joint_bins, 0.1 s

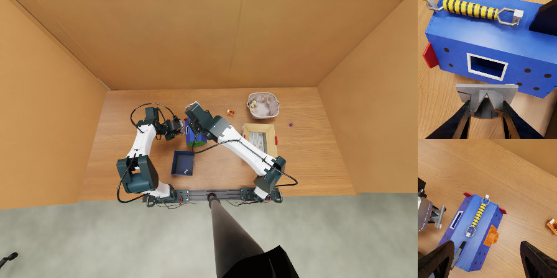R joints 48 107 107 -53 17 10, 360 77 257, 61 23 -76, 49 -86 13, 67. L joints 8 98 70 -48 35 75, 360 203 122, 27 -54 -80, -93 -35 -8, 28. Camera 19 35 896, 35 -1 -94, -2 -100 0

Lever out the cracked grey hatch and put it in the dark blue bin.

123 133 133 123 120 117 186 126 122 131 115 124 131 0
